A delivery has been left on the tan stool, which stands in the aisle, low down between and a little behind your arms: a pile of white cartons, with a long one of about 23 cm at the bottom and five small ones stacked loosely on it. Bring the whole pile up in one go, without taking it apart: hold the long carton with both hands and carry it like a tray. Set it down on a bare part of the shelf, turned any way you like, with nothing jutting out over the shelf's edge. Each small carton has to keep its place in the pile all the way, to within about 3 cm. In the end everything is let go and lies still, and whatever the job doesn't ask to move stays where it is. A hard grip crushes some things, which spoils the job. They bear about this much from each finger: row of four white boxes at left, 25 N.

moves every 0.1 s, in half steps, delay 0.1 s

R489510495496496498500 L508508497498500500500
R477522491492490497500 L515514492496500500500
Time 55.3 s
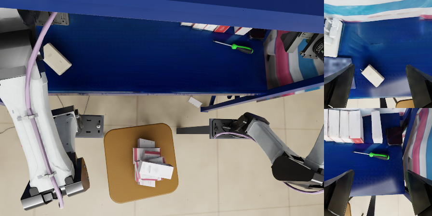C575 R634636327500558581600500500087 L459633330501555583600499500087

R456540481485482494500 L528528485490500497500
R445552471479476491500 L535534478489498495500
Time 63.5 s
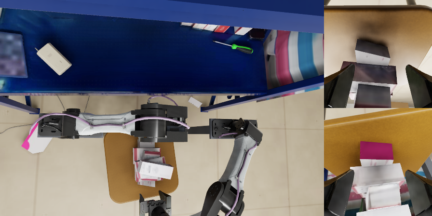C575 R547759186485598516401486495087 L547760251498600501599502512087

R508510517510496497500 L484506500497496508500
R508510517510496497500 L484506500497496508500
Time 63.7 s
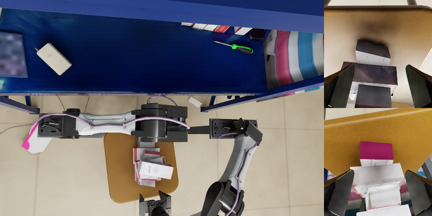C575 R547759186485598516401486494087 L547760251498600501599502512087

R508510517510496497500 L484506500497496508500
R508510517510496497500 L484506498497496508500
R509508513510496497500 L484506498497496508500
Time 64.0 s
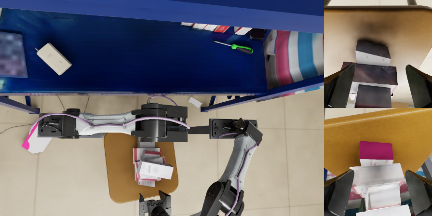C575 R547760187485597518401486493087 L547761251498600501599502513087

R505502509506498499500 L484506500497496508500
R504498504 L486504500497498508500
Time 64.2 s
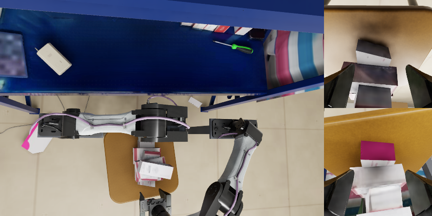C575 R547761187485597518401486493087 L547761251498600501599502513087

R504496502 L486504500497498508500
R504496502 L486504498497498508500
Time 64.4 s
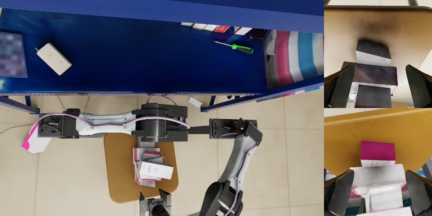C575 R547761187485597519401486493087 L547761251498600501599502513087

R504496502 L484504498499498508500
R504496502 L484504498499500508500
R504496502 L484504498499498508500
R504496502 L484504498499500508500
R504496502 L484504498499500508500
R502496502 L484504498499500508500
R502496502 L484504498499500508500
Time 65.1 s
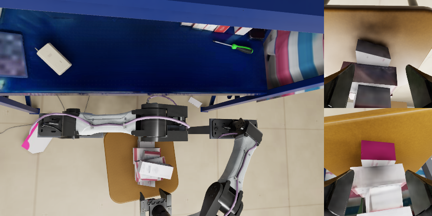C575 R548761187485597519401486492087 L547761251498600500599502514087

L484504498499500508500
L484504498499500508500
